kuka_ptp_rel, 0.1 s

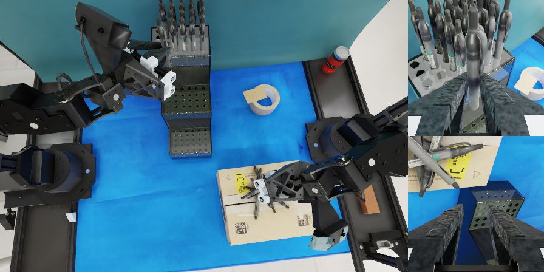R joints 29 -15 17 -16 67 -68, -121 -129 245, 3 41 -91, -19 90 40, 22. L joints 1 -16 12 62 52 -71, 151 66 409, 71 -62 -33, -65 -76 2, 9. Camera -146 18 779, 29 -3 -96, -11 -99 0

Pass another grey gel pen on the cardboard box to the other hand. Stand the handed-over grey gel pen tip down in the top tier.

R: PTP_REL {A1 0.99, A2 0.41, A3 -0.02, A4 -0.37, A5 1.22, A6 -2.58}
R: GRIP(23.0)
L: PTP_REL {A1 1.18, A2 -0.71, A3 -0.17, A4 -1.89, A5 -0.58, A6 2.88}
L: GRIP(0.0)
